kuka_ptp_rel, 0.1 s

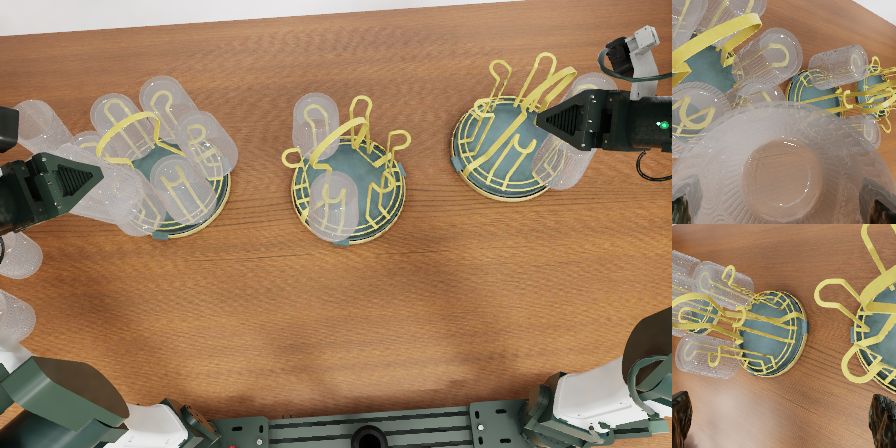R joints -24 96 93 -74 -49 -23, 358 -265 277, 44 63 -64, 25 -77 -58, 84. L joints 39 94 98 -89 48 30, 307 336 296, 51 -55 -66, -7 -79 60, 76. Camera 15 32 903, 34 0 -94, -6 -100 -2

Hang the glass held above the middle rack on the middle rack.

R: PTP_REL {A1 0.65, A2 -0.85, A3 -1.26, A4 1.06, A5 -1.73, A6 2.82}
R: GRIP(85.5)
L: PTP_REL {A1 -1.83, A2 -1.51, A3 -2.11, A4 2.60, A5 1.89, A6 -4.27}
L: GRIP(35.1)
